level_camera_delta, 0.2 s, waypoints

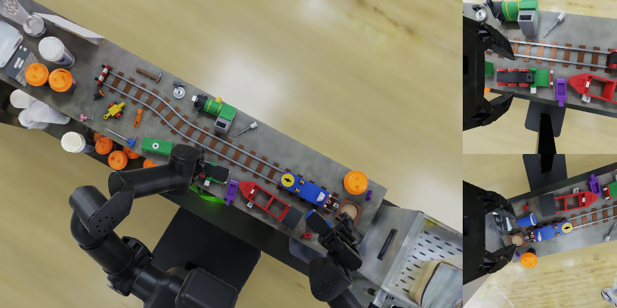R 347 1250 -146, 14 97 22, 67 -25 70, 70. L -125 1362 56, 4 100 0, -32 1 -95, 86. Camera 1438, 0 100 8, 100 0 0

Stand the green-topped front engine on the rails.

R500500500500500500499 L500526497499500500499
